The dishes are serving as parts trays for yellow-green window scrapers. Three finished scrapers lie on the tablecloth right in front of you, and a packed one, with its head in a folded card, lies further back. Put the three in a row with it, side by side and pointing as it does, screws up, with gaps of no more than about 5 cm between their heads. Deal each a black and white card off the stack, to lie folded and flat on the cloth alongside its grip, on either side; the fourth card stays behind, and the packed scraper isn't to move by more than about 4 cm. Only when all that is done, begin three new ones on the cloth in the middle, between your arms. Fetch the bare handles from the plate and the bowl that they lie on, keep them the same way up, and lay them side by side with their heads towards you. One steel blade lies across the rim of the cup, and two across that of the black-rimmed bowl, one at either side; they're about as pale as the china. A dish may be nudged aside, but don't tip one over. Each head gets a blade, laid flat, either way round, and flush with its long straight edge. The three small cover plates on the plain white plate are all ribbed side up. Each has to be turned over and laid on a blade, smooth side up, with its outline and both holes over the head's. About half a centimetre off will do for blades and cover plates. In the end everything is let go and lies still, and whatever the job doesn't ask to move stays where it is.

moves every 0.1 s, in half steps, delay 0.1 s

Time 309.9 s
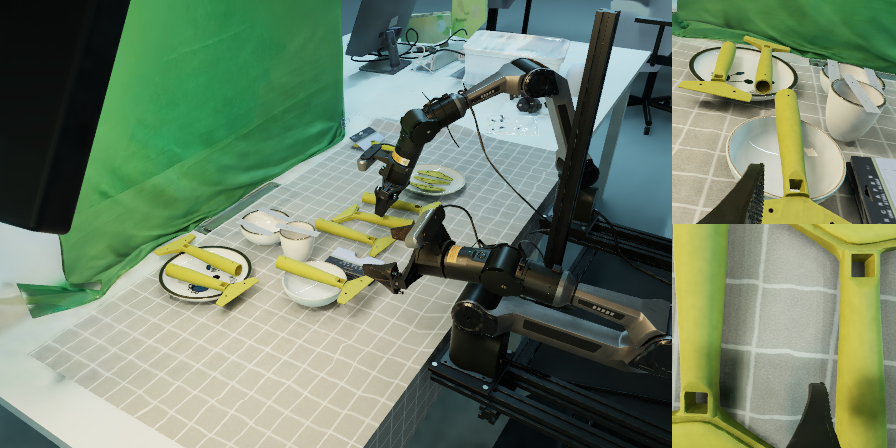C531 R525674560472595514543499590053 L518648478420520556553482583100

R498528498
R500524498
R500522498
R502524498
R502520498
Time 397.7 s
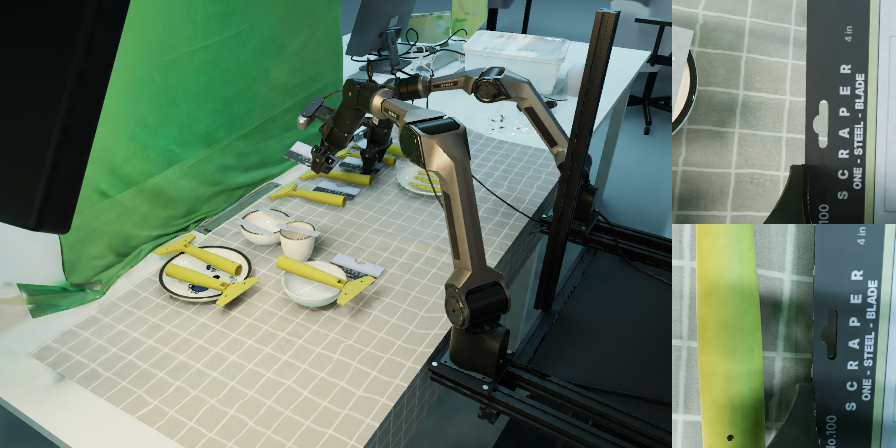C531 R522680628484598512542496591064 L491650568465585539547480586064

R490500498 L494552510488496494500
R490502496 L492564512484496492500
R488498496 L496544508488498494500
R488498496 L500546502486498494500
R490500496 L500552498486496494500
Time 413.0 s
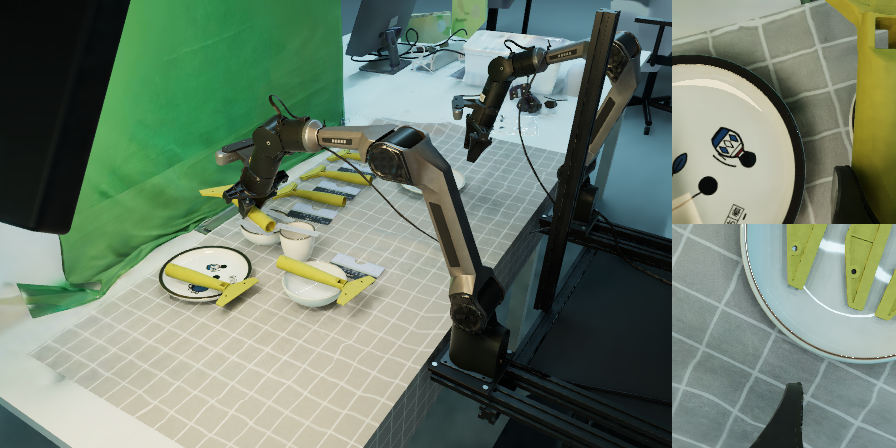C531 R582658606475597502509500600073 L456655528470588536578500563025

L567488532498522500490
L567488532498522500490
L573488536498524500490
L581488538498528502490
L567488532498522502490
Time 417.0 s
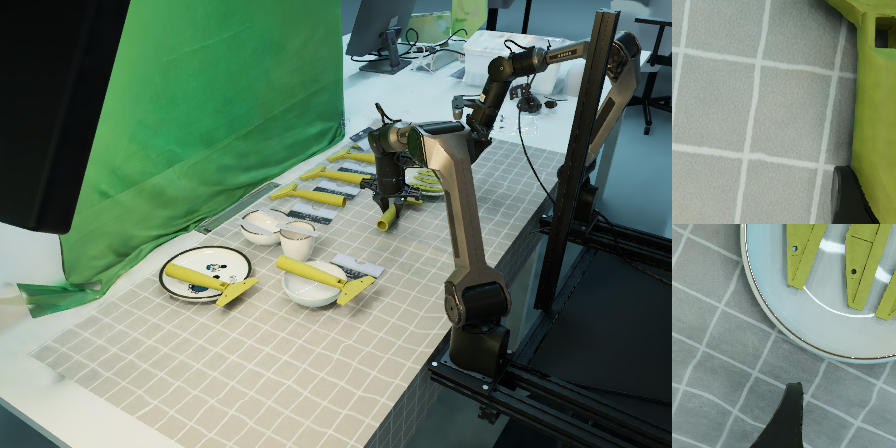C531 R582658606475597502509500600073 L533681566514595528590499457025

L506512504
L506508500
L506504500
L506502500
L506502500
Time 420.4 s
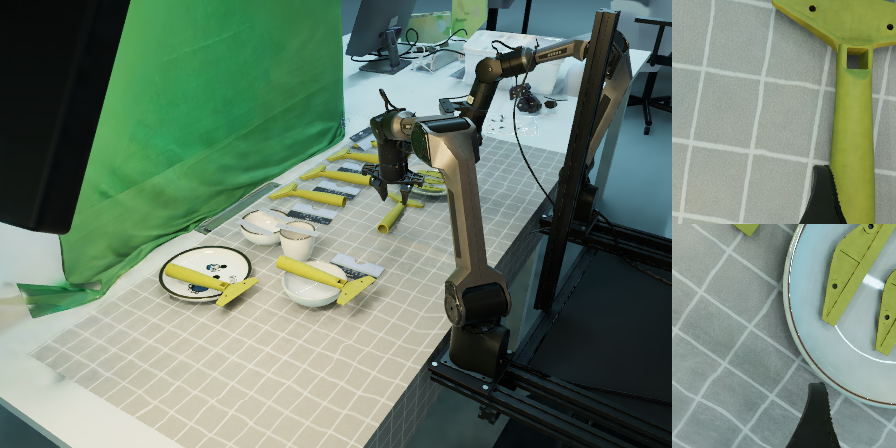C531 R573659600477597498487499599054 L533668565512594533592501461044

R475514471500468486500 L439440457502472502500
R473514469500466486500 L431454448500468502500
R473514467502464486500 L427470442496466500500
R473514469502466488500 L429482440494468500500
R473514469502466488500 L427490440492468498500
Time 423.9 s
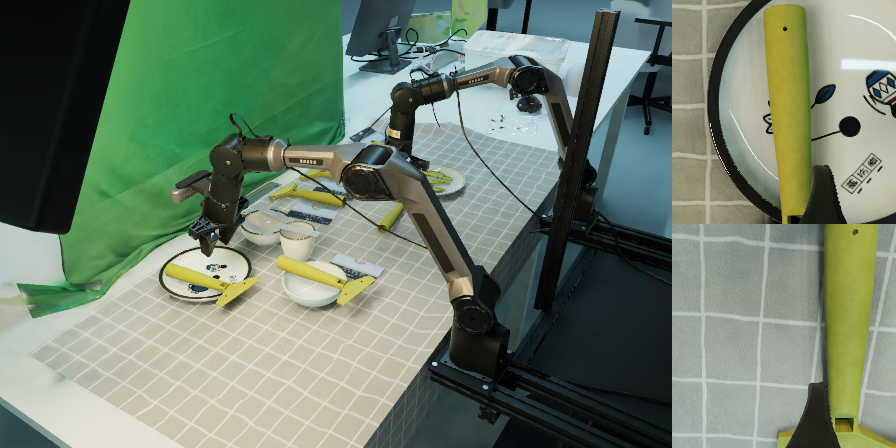C531 R533667567496600495410498544054 L437662500473595518554499584044

R506506502 L481506474496490500500
R504502502 L483506474498490500500
L483504476498490500500
L483504476498492500500
L483504476498492500500
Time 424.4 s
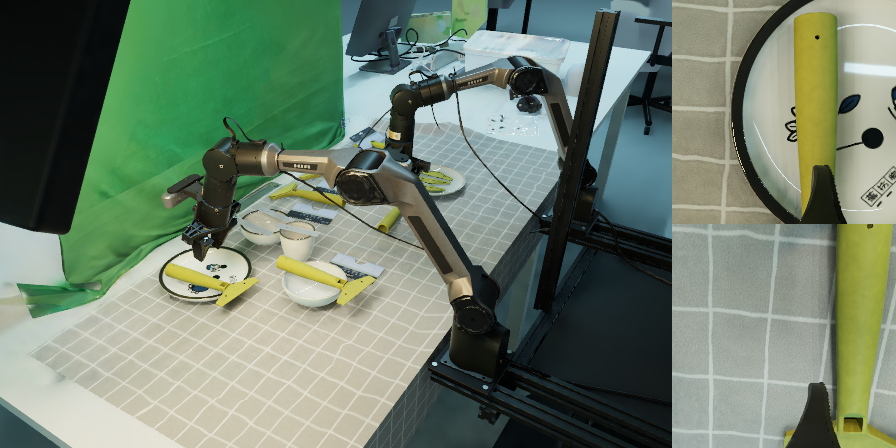C531 R534667567497600496410500544054 L434662498472595517550499586044

L488504478498494500500
L494502482
L498502486
L498500488
L498500486
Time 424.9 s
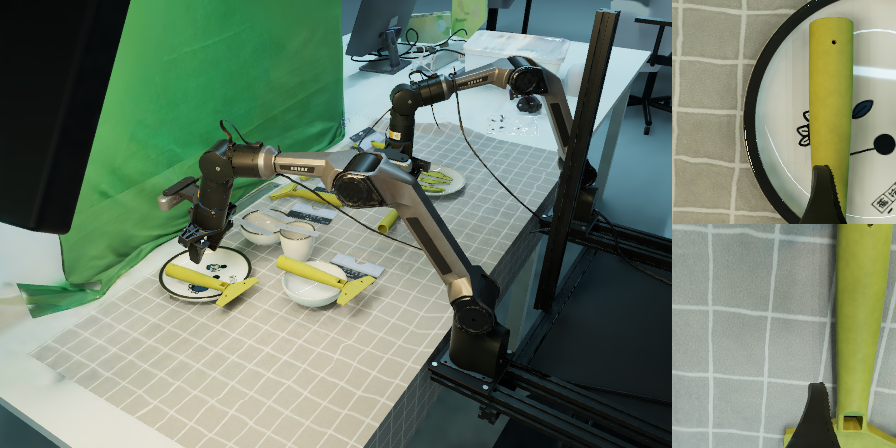C531 R534667567497600496410499544054 L433663497472595517549499587044

L498500488
L498500488
L498500486
L498500486
L498500488
L498502488
L498500486
L498500488
L498500488
L498500488
L498500488
L498500488
R498520500502498500500 L496520486498498498508
R498538500 L496540488498498496508
R498552500502496502500 L496554492498498496505
R498556500 L496558496
R496550502 L496552498
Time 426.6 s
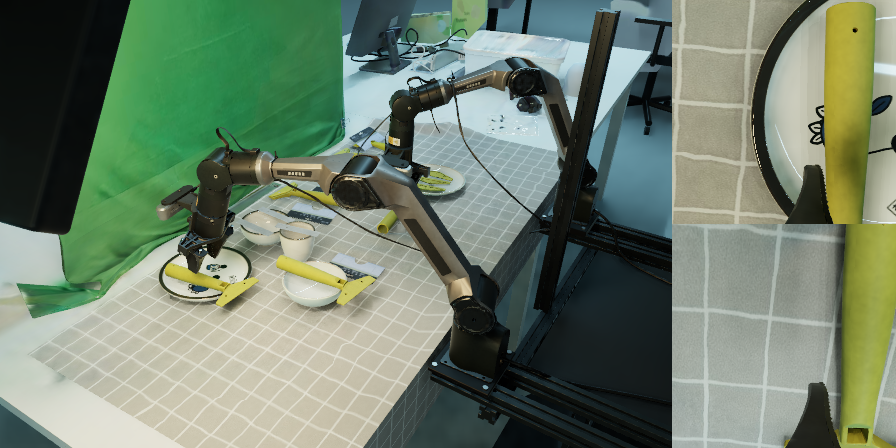C531 R534674567498600497409500542054 L433670495474596515548499588052

R496540502 L496540498500500500500
R498532500 L496532498
R500528500 L496526498
R500526500 L496526498
R500526500 L498524498
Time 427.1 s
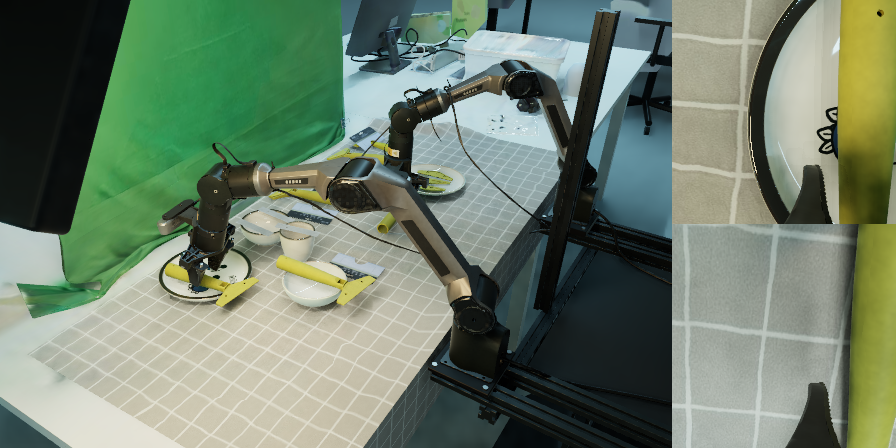C531 R534678567498600497409499542054 L433675495474596514547499588052

R500526500 L498524500
R500526500 L498524500
R500522500 L498520500
R500516500 L500514500
R502510500 L500510500
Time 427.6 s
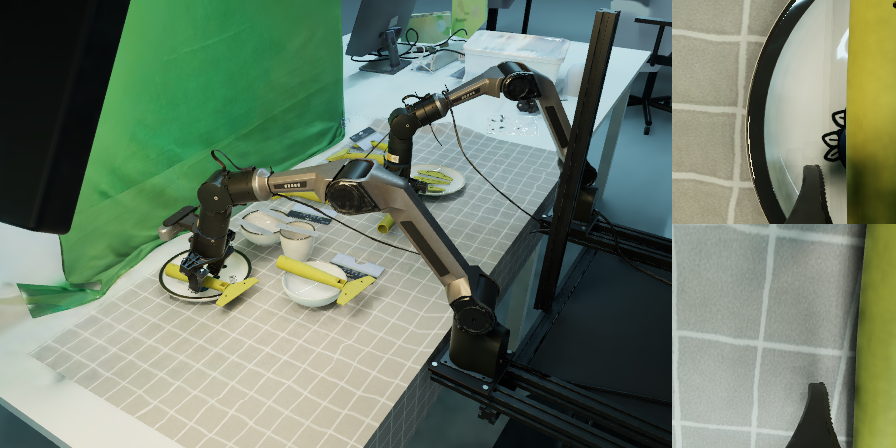C531 R534681567498600497409499542054 L433678495474596514547499588052

R502508500 L500508500
R502508500 L500506500
R502508500 L500506500
R502508500 L500506500
R502508500 L500504500
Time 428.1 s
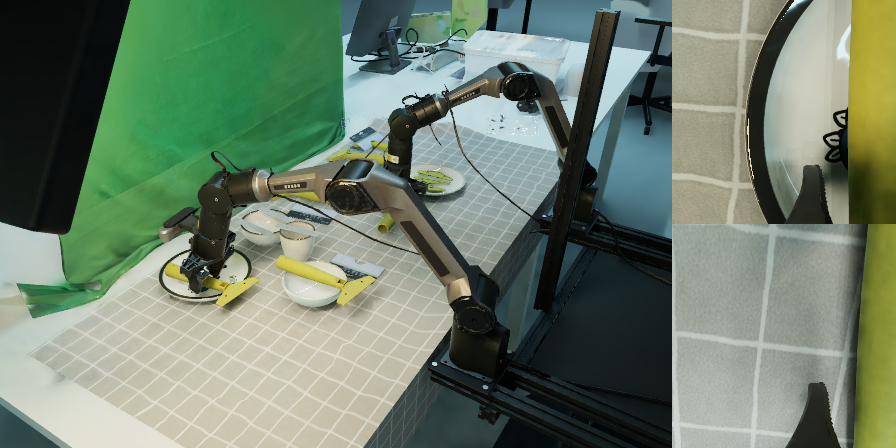C531 R534682567498600497409499542054 L433678495474596514547499588052

R500506500
hold
hold
hold
hold
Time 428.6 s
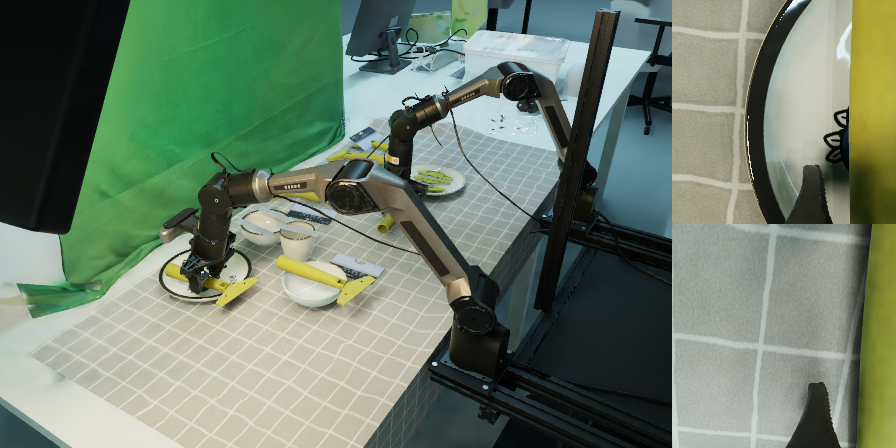C531 R534682567497600497409499542054 L433679495474596514547500588052

hold
hold
R502502500500500500462 L500500500502500500463
R502500500500500500462 L500500500502500500463
R500500500500500500477 L500498500500500500477
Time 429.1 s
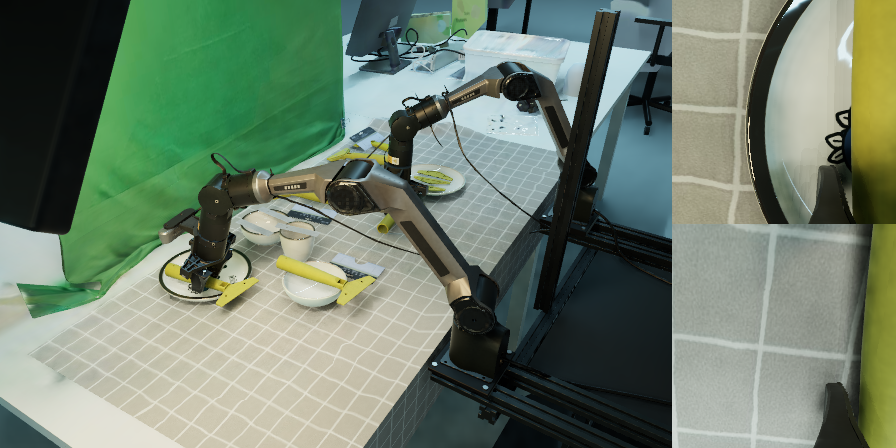C531 R534682567497600497409499542024 L433679494474596514548500588024

R500498500500500500492 L500498502500500500492
R500498500500500500492 L500498502500500500492
R500498500500500500492 L500498502500500500492
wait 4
R500480500 L500476502
R500460500 L502456502
R500454500500510504490 L506430504502494504490
R500450502500522506490 L510412506504488510490
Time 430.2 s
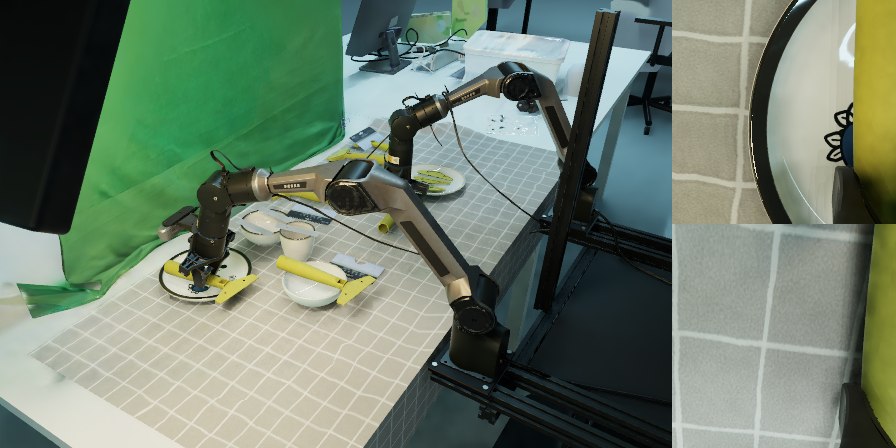C531 R534679567497600497410498543024 L433674495474595515546499589024

R500458502500526508490 L510412504504486512490
R504468504500530506490 L526420511504486514490
R510476504498532504490 L546432517502484510490
R510480506498534504490 L559436523502482510490
R508484504500524502490 L538450519502486510490
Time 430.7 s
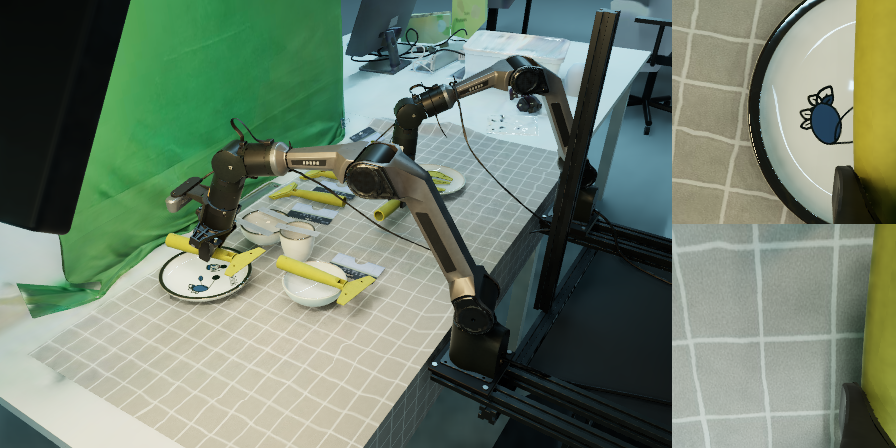C531 R535675567494600498419497559024 L439660497466593514538500593024

R506484506500524504490 L544462521504490508490
R508484508498526504490 L557472525504492506490
R510484508498530504490 L571474528504492506490
R504486506498524504490 L553476525502494506490
R506488508498526504490 L553480525502496506490
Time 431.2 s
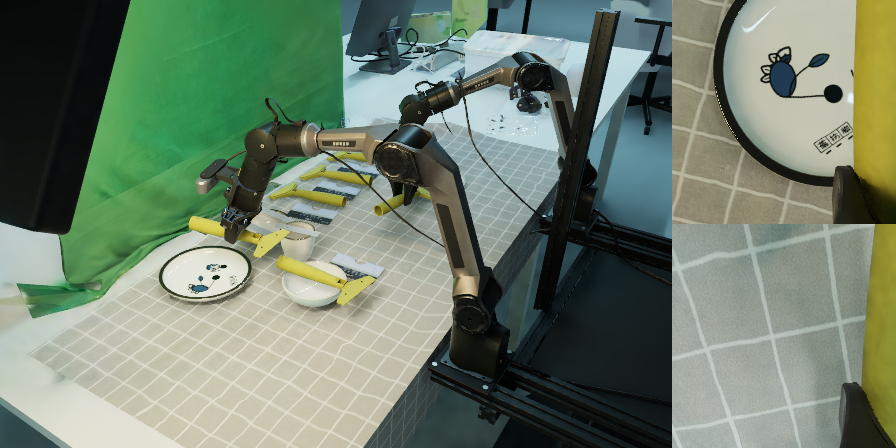C531 R537673568494600498430497571024 L451654503463592513533500594024

R508488510498528504490 L561486529
R512488512498532504490 L573490530
R508488510500526504490 L555490525
R508490512500526504490 L555492525504500504490
R510490514500528504490 L563492527504502504490
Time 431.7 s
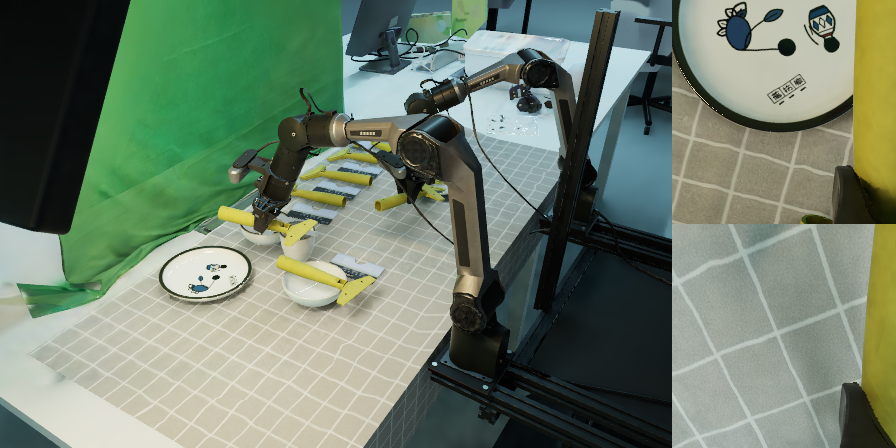C531 R540672569493600499442497582024 L463653508462592513532500595024

R512490514498532504490 L573494530504502504490
R508490514498526504490 L555494525504502504490
R508492514500526504490 L555494525504504504490
R512492514500528504490 L563494527506506506490
R514492516498532504490 L575494530506506506490
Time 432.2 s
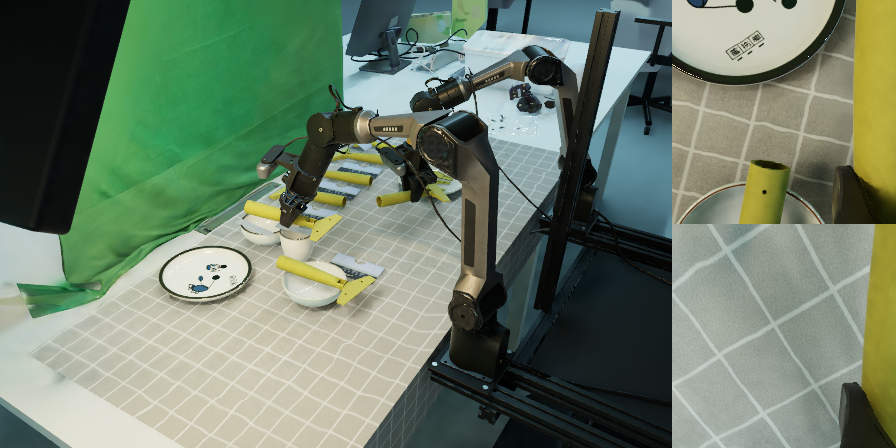C531 R543672570493600499458498591024 L477653513462591516535498594024

R510492514498526504490 L555494525506504506490
R508494514500526504490 L555494525506506506490
R510496512500528502490 L561494529506508506490
R512496514498532502490 L573494532508510506490
R508494514500526504490 L555494525506506504490
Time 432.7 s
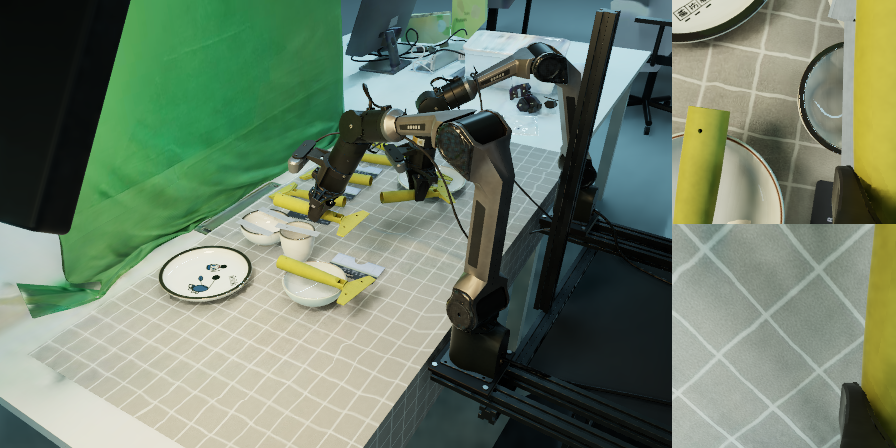C531 R547672572494600500476499597024 L493653520462590522541495591024

R508496514500526504490 L555498525506506504490
R508496512498528504490 L563504529506508504490
R510498514498532502490 L575508532508510502490
R508496512500526502490 L555504525508508502490
R506498512500526502490 L551512523506506502490
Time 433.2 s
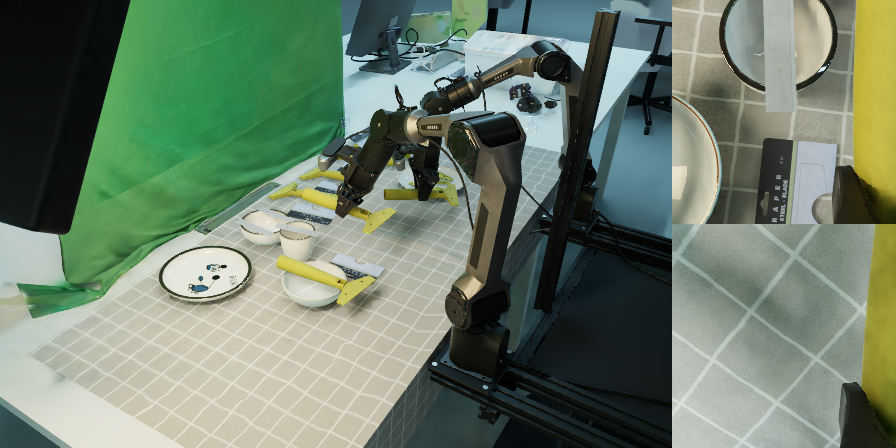C531 R549673574494600500493499600024 L506655526463589527546493588024

R508500512500528504490 L555524525504504500490
R508502512500532504490 L565534527502506500490
R504500512500526504490 L548526521
R504500512500526502490 L538542517498500498490
R504502512500528502490 L534560515494498496490
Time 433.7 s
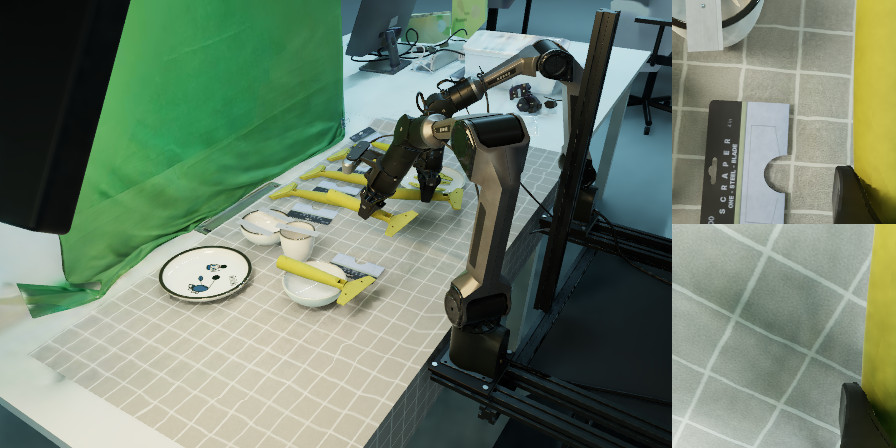C531 R551674575495600501509499600024 L515659530464589529548491587024

R506506512500530502490 L536574515492496496490
R504504510500524502490 L528558509494498498490
R502506510500526502490 L516552506494496498490
R500506510500528502490 L510550504492496498490
R500508510500528500490 L508550502492496498490
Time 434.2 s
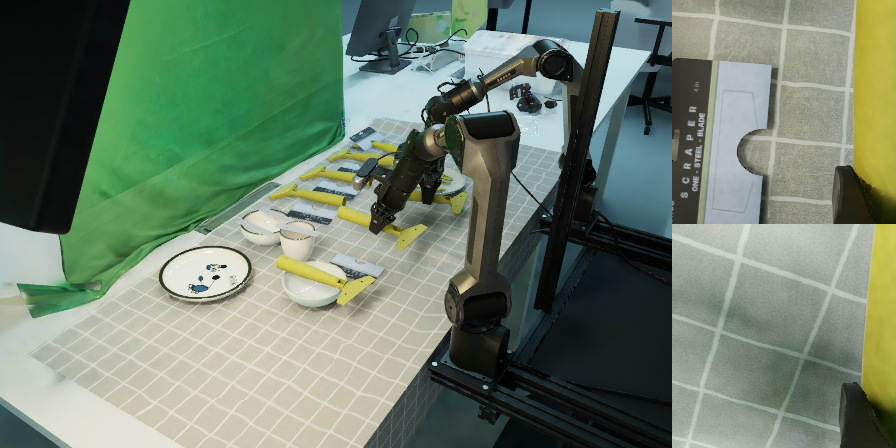C531 R553676576496600501528500596024 L521672532466591522545495589024

R500510510500526500490 L506544500492496498490
R500508508500516500490 L504528500
R500512508500514500490 L502524500
R500516508500512500490 L502522500
R500518506500514500490 L502524500498500500490
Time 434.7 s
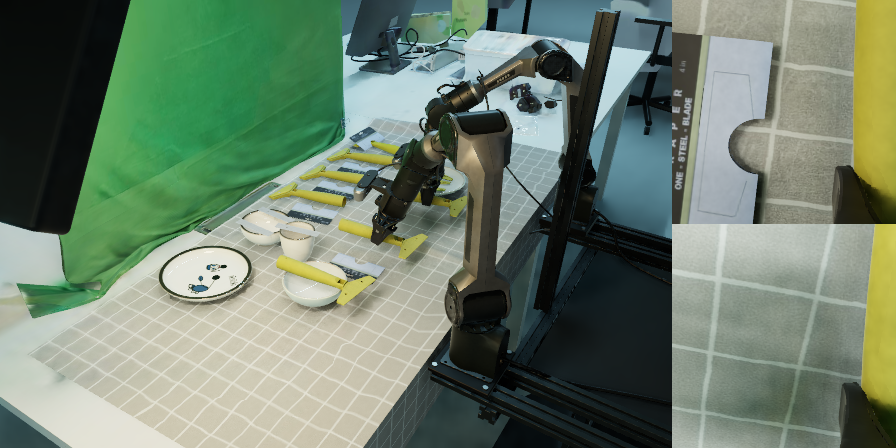C531 R553678577496600501537500593024 L521677532466592520543497590024

R500518506500514500490 L502526498496498500490
R498512506500512500490 L502520498
R498514506502508500490 L502518498
R498516506 L500518498
R498514506 L500518498
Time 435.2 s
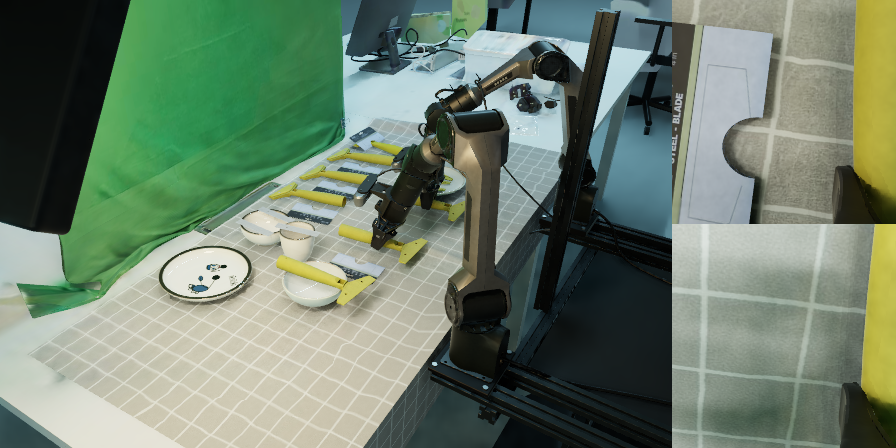C531 R553680577497600502542500591024 L521680532466592518542497591024

R500510504 L502514496
R500506504 L502510496
R498504504 L500508496
R498504504 L500506496
R498502504 L502506496
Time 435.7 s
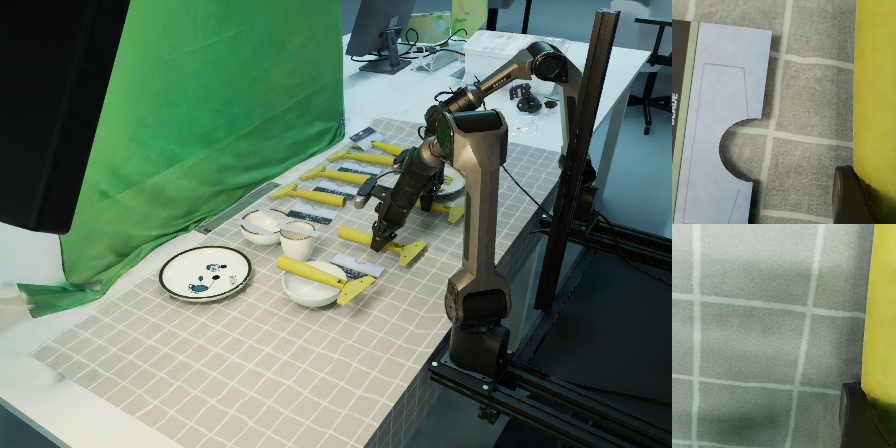C531 R554681577497600502542499591024 L521681532466592518542497591024

R498502504 L502506496
R498502504 L502506496
R498502504 L500506496
R498502504 L502506496
R498502504 L500506498
L500506498
L500504498
L500504498
L500504498
L500504498
L500504498
L500504498
hold
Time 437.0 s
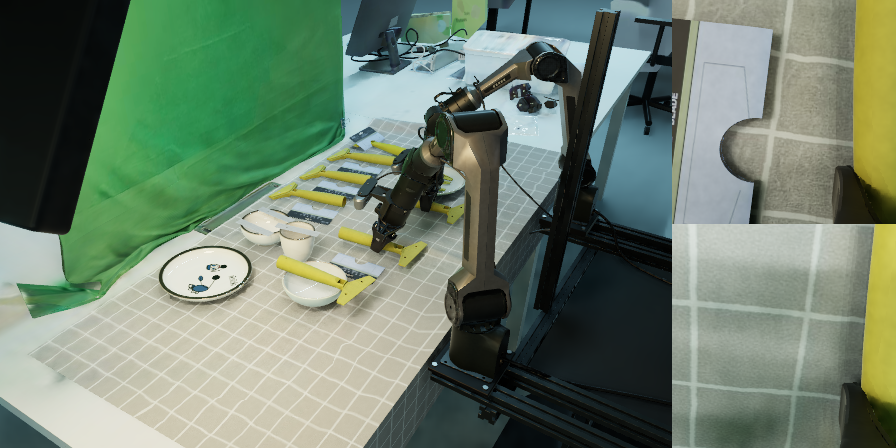C531 R553682577497600502542499591024 L521682532466592518542498591024

hold
hold
hold
R500500500500500500521 L502500500500500500521
R500500500500500500521 L502500500500500500521
R500500500500500500513 L500500500500500500514
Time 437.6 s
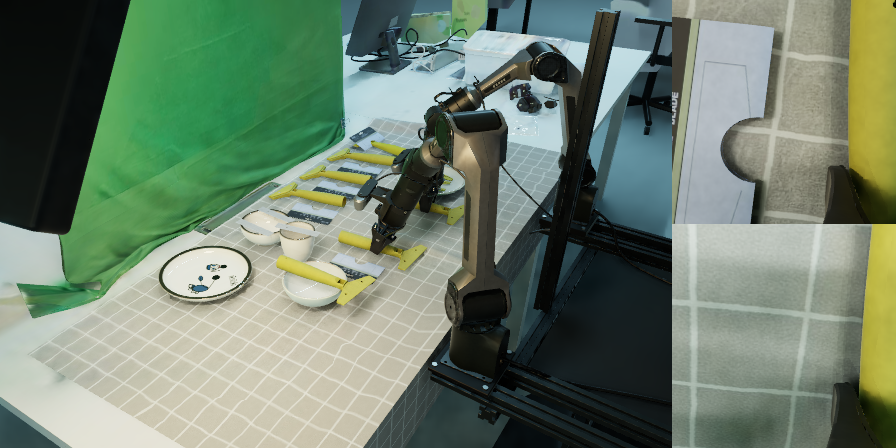C531 R553682577497600502542499591044 L521682532466592518543498590043

hold
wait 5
R500484500 L500480498
R502468500 L500458498
R502446508498498502500 L492432488500506500500
R500424516496494506500 L484410478500510500500
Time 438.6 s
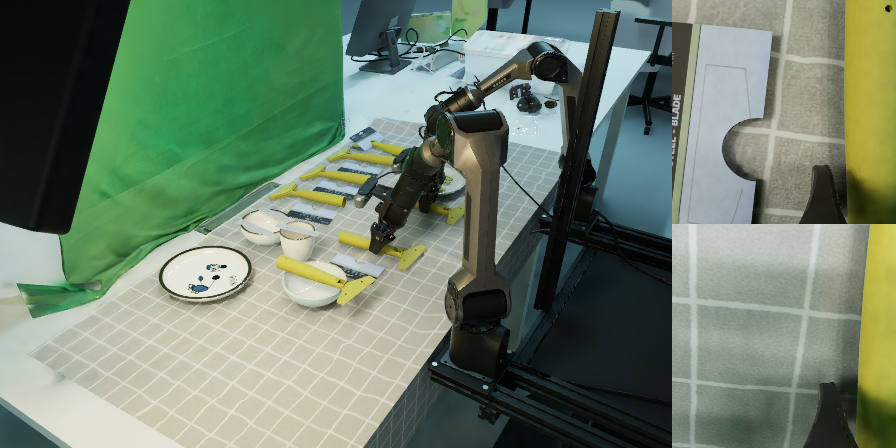C531 R554679578497600502543499590044 L521678532466592518545498590044

R503428536496494506500 L469418461498510498500
R507440552494496506500 L459434445494508496500
R509454556492498504500 L457450441492506494500
R509462558492500504500 L455460437492504494500
R507466556494500504500 L453464435494502492500
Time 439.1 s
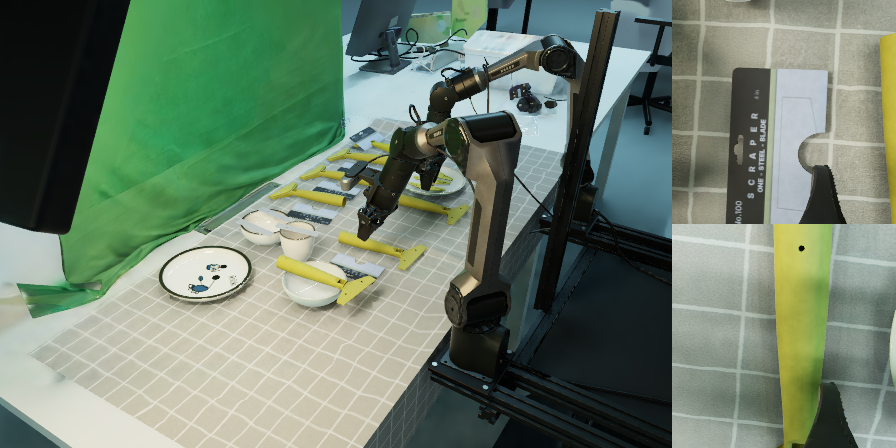C531 R555669591494600500542503591044 L512666520469594516550502587044

R507468556494500504500 L452466433494500492500
R503474536494500502500 L469474453496500494500
R503478526494500502500 L469476453498500494500
R500480522 L463474449498498492500
R503482526 L455472437498498492500
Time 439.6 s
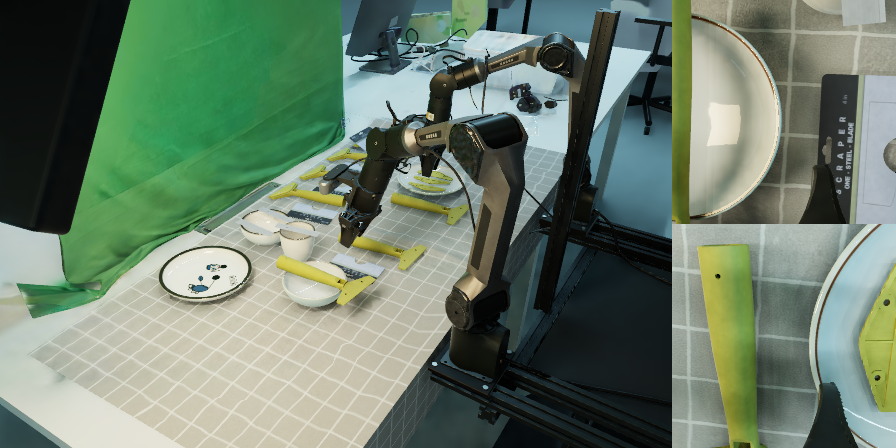C531 R557667599493600498544505590044 L504663509473596512549503587044

R500486516496500502500 L469476457500498494500
R498490506 L469476457502498494500
R496492496 L467476459502498494500
R496492494 L465474457504498494500
R496492494 L471476463
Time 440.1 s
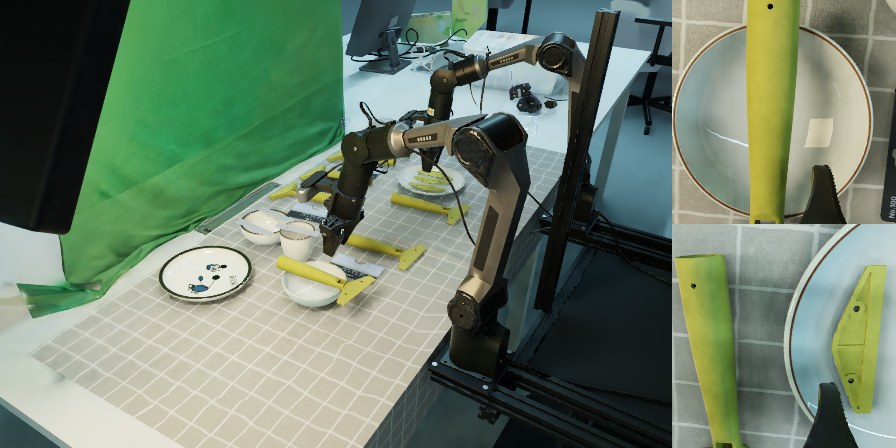C531 R557666602492600498544505589044 L495661497478597509547502588044

R496492494 L479478474504500496500
R496492494 L486480480
R496492494 L488480484
R498494494 L488482486504498498500
R500496496 L490482488
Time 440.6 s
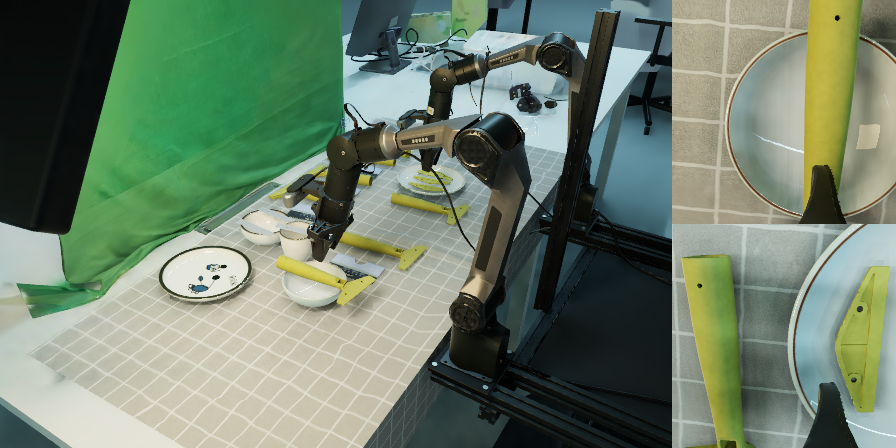C531 R557665601492600497544507590044 L492659492479597509547502588044

L490484490
L492486490
L490484490504500498500
L494486494
L498488500
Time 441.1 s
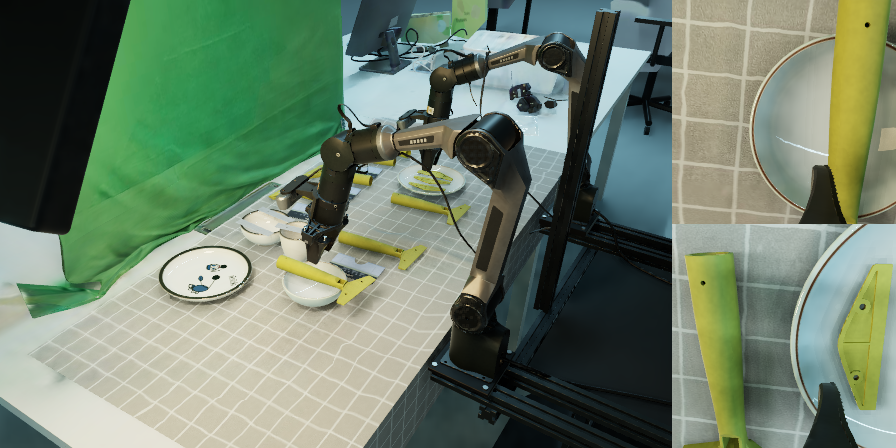C531 R557665601492600496544507590044 L490658489480597510546501589044

L500490502
L500490504
L500490504
L500490504
L500490504
L502490504
